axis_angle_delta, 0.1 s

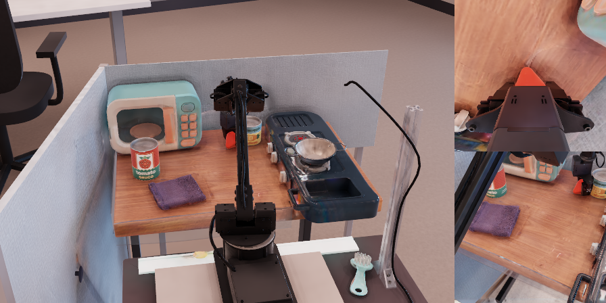R 482 -59 21, 12 -1 -99, 87 49 10, 39. Camera -747 144 696, 86 -13 -50, -15 -99 0

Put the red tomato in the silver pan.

position: -0.8 -0.1 2.0; rotation: 0.05 0.33 -0.94 0.9; gripper: 2.5
